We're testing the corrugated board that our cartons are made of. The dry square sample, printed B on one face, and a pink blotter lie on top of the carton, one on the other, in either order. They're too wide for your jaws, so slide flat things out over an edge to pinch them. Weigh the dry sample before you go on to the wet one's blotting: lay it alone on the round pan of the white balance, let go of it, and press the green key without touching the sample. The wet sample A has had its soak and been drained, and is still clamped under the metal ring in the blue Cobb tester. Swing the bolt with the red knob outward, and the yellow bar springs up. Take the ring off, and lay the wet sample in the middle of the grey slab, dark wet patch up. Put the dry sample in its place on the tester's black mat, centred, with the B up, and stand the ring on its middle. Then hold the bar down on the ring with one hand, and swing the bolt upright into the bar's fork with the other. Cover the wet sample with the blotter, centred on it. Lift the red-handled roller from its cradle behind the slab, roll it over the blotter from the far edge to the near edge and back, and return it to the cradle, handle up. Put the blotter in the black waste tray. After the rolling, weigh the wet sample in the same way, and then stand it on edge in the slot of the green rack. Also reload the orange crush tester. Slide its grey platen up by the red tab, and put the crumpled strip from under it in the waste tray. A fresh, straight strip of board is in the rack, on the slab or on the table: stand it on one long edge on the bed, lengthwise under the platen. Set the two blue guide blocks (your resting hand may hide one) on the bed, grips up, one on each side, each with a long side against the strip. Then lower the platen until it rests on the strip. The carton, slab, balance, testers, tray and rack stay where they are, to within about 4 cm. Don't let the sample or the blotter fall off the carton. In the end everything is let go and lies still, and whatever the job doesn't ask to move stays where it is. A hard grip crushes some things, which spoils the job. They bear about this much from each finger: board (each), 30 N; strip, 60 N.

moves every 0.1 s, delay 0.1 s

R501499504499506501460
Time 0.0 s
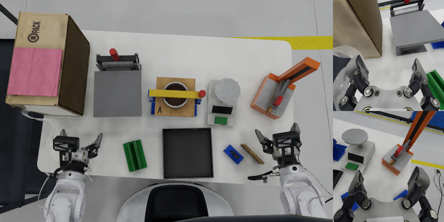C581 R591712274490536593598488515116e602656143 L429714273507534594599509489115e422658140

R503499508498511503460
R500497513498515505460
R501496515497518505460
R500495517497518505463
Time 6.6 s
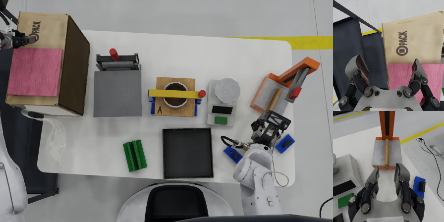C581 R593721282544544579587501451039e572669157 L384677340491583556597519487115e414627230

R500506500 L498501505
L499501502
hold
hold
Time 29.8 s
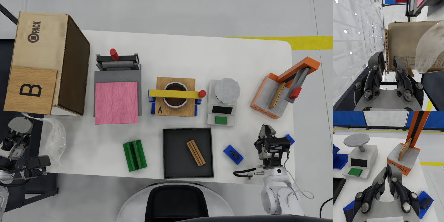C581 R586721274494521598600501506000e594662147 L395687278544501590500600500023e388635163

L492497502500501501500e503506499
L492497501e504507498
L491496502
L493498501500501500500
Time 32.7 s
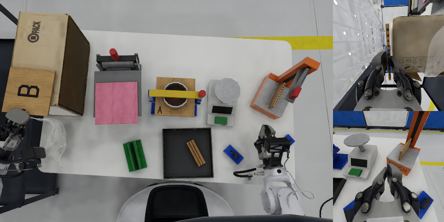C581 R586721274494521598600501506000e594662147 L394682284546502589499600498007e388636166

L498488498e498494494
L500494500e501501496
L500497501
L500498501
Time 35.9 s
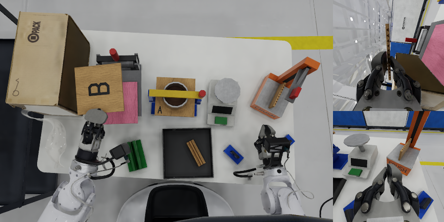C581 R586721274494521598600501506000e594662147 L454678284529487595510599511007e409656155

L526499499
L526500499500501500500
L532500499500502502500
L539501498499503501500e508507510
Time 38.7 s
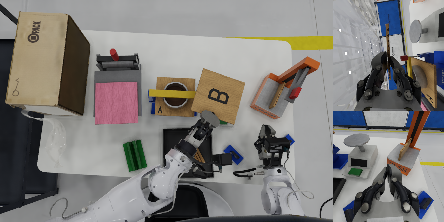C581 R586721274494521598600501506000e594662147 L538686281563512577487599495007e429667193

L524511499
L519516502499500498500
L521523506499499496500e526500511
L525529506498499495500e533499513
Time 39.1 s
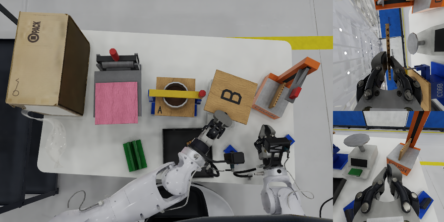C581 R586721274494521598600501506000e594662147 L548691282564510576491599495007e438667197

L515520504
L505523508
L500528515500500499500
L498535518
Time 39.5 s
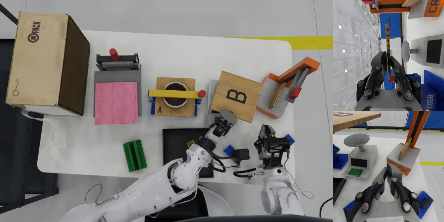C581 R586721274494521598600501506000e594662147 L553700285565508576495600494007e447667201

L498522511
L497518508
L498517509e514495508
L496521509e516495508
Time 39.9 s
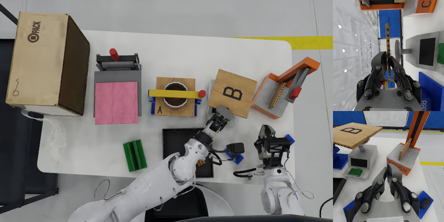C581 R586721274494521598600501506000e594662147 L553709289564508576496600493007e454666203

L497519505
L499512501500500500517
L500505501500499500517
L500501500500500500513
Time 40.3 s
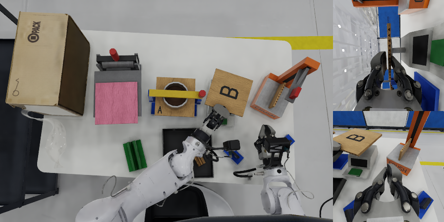C581 R586721274494521598600501506000e594662147 L552715291564508576496600494010e458665204

hold
hold
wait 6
R485501500501496503500 L493500491
R469502500501493506500 L485500482
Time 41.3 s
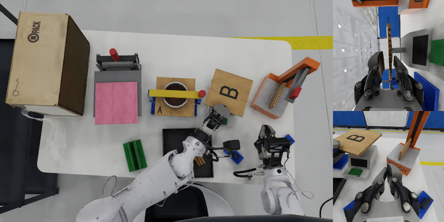C581 R585721274493521597600502507000e594662148 L551715291564507576496600494023e457665204

R467502501501493506500 L483502480
R467504504498495504500 L483502480497499500500
R466507507496496503500 L482502479495497499500
R462507508495497503500 L479503477494497498500
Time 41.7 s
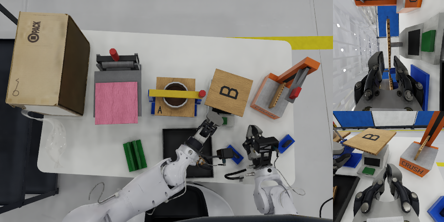C581 R573723275483522596598509515000e593663149 L544716284563509577496600491023e448668200

R476503506497498501500 L488501485496498498500
R486504507495501498500 L484502485494497498500
R492508510491505495500 L478503480491495497500
R488507512491506495500 L471507476489494497500
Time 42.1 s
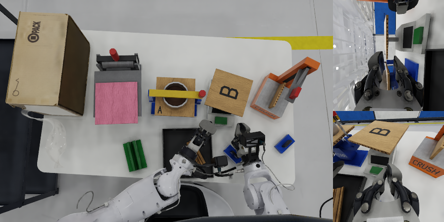C581 R565726277484531594599509514000e589665151 L538717276560514578500599483023e439669194

R487505513492505496500 L470504480491494497500
R488506512493504496500 L467502484493494498500
R488505513493505496500 L465503486494494498500
R492503509496503498500 L479502491497496499500
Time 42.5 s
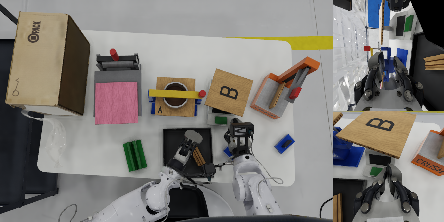C581 R561730281494543590600503506000e584667155 L525719268555521581505596471023e428668186

R488500510499501499500 L477500496499496500500
R486502511 L470498498501495500500
R480502513 L460502498501494501500
R487501509 L476501498500496501500
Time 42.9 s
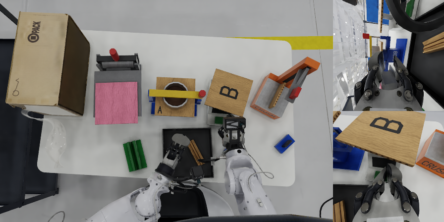C581 R556731285496546589600501504000e580669159 L514719266549522584508595471023e421666182

R493503505 L476500501502496502500
R497506504 L470498503503495502500
R496507504 L460501504504494503500
R497504503 L475499502503497501500
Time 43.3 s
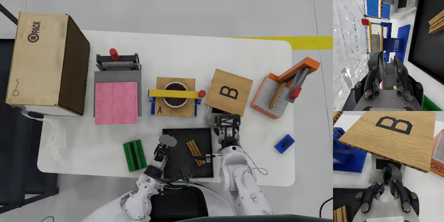C581 R553733287496546589600501504000e578670162 L502719266544520588507596474023e416664180

R498505503 L476500503503497502500
R499507503 L469499505504496502500
R499509503 L461500507505494503500
R499506501 L474501504503496503500
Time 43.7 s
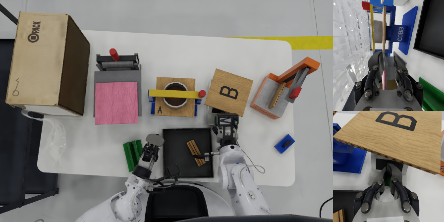C581 R552735288497545589600501504000e577670164 L491718267539516591507598480023e412661178

R500504500 L476501504503496502500
R500504499 L469499505505496502500
R500504498 L460500507505494504500
R500504498 L474501504503496503500e496497493
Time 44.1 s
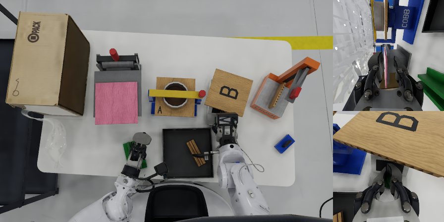C581 R552735288496545589600501504000e577670165 L479717269533512594505599486023e409659177

R500504498 L476500504504497502500e497498493
R500504498 L469499505505496502500
R500504498 L460500507505494504500
R500504498 L474501504503496503500
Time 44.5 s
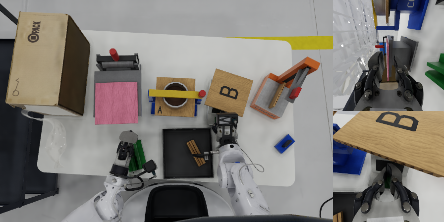C581 R552735288496544590600501504000e577670164 L468716271527507596502600492023e407658175

R499492489498500500500 L476501504503496502500
R498480480 L471499505504496502500
R498477481 L472501505504496503500
R493474486498500500540 L485501502502498502500
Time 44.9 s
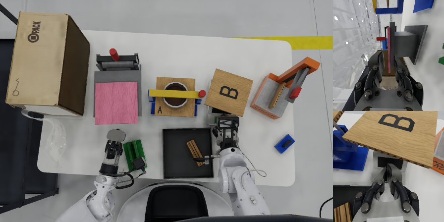C581 R552731284496547588600501503000e578669160 L457716273522502598500600498023e405657175

R488470489495501500540 L497501500
R484462491496500500540
R489475496499500500521
R488476501499500500509 Le502502494
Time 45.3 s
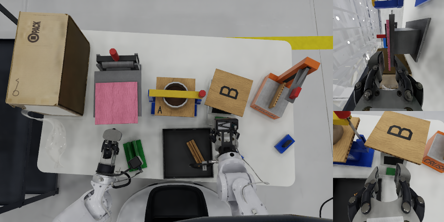C581 R548721279497552585600501503044e578668155 L455716273521502598498600499023e405657174

R485473504497500500500 Le502502494
R479462509498500501500
R479465516
R479468523500500500500
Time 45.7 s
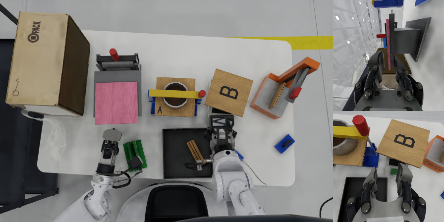C581 R542712280497557582600501503049e576669157 L455716273521502598499600499023e405657173

R479470526
R480470528501501501500
R481475526
R487481520
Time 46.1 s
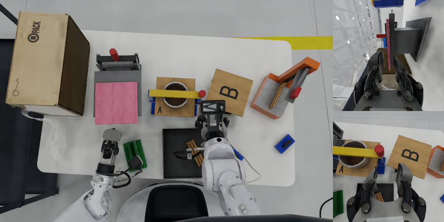C581 R534703288498559581600501502049e570671166 L455716273521502598498600499023e406657173

R493492519
R496500518
R498501517
R499500515
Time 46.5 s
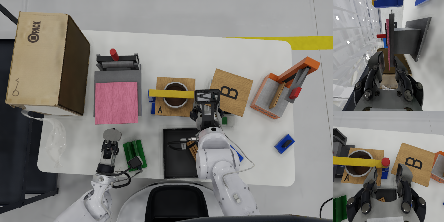C581 R530702295498559581600501502049e567671173 L455716273521502598498600499023e406657173

R500501512
R501501510
R501501509
R501500509
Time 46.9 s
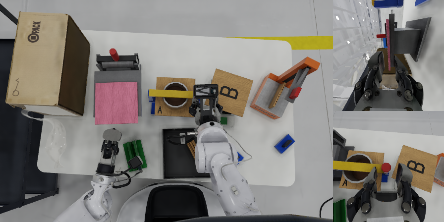C581 R530703298498558581600501502049e566671176 L455716273521502598498600499023e406657173

R500500509
R500500509
R500499506
R501498503 Le502501495
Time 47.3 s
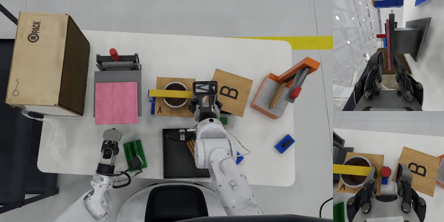C581 R530705301498558581600501502049e565671178 L455716273521502598498600499023e406657173

R501498502 Le502501495
R501497502
R501497501
R501497501
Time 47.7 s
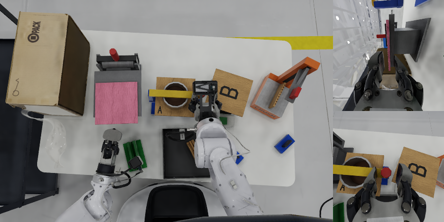C581 R530705301498558581600501502049e565671179 L455716273521502598499600499023e406657172

R501498501
hold
hold
hold
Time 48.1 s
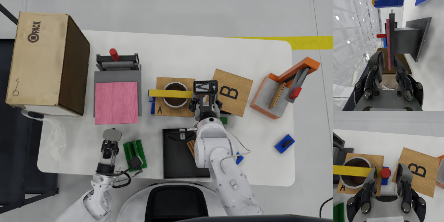C581 R530704301498558581600501502049e565671179 L455716273521502598498600499023e406658172

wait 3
R508500500 L501501507
R517500499 L502501515
R522501498 L502500520500498500500
R522502497 L502499520
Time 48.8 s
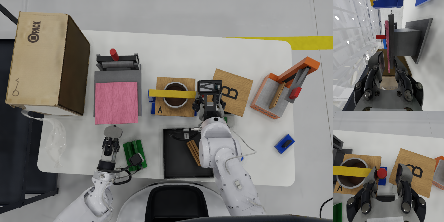C581 R534704301497557582600501502050e567671178 L455717276521502598498600498023e407658174

R523502497 L501499512500499500482
R523502498 L499499505500500500482
R512488494498499499500 L499501500500500500489
R500473490498498498500
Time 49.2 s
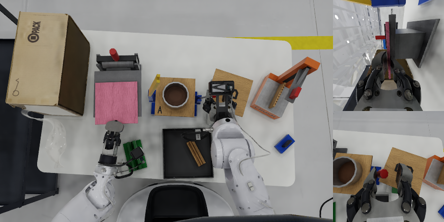C581 R542703300498558581600501502050e572672176 L456716280520502598499600498006e409659176

R481473497497492495540
R469485503494488492540
R464492508492487492540 L498491497
R461495510491487493534 L498481493
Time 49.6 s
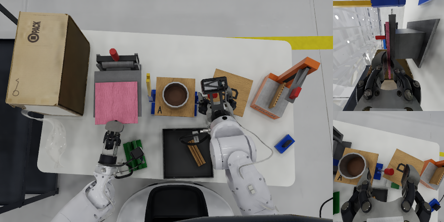C581 R535696299494565576599493514086e572671181 L456716280520502598498600498006e408659176

R472497508494491495522 L499481494
R473501505494493498510 L501489498
R470508501491494500500 L500496500
R467508501491494501500 L500498501
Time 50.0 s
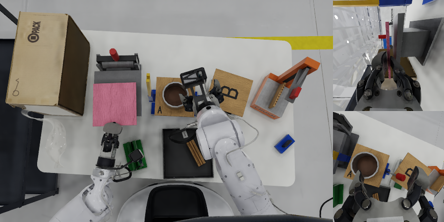C581 R523697301489573568596490527114e568670192 L455712278520502598498600498006e405656174

R475505501494496501500 L500498501
R481506499495498501500
R483508498495499502500
R485507498495499502500
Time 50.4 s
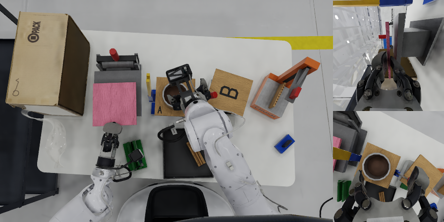C581 R514700301485578561595494532114e563668197 L455711278520502598498600498006e405656174

R488506498496499502500
R491504498497500502500
R492504498497500502500
R492504499497500501500
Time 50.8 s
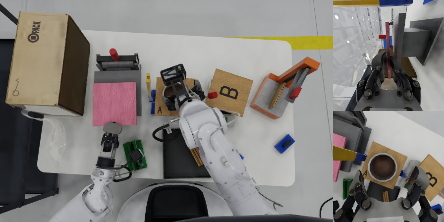C581 R510702300482580557594498533114e561667199 L455711278520502598498600498006e405656174

R493504499497500501500
R493504499497500501500e502498508
R495503499e504498506
hold
